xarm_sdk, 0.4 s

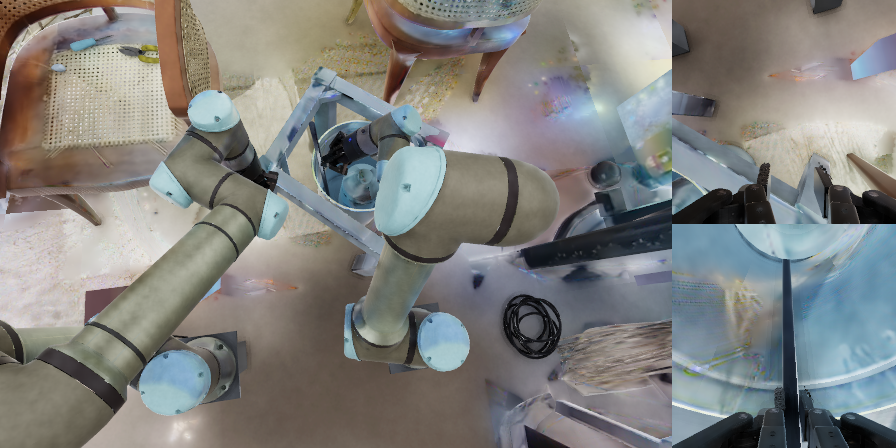R 529 -101 351, 9 59 -80, -99 15 0, 14. L 403 92 491, -9 -9 -99, 25 96 -11, 39. Camera 74 1 1334, 25 -10 -96, -14 -99 7
right.set_servo_cartesian([529.1, -101.1, 351.2, -179.7, 36.8, -98.3])
right.set_gripper_position(139)
left.set_servo_cartesian([403.2, 92.2, 491.1, -173.6, -3.8, 164.8])
left.set_gripper_position(374)

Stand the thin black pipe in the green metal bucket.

right.set_servo_cartesian([528.0, -100.8, 349.1, -179.7, 36.3, -98.3])
right.set_gripper_position(1)
left.set_servo_cartesian([403.1, 92.3, 491.1, -173.6, -3.8, 164.8])
left.set_gripper_position(371)
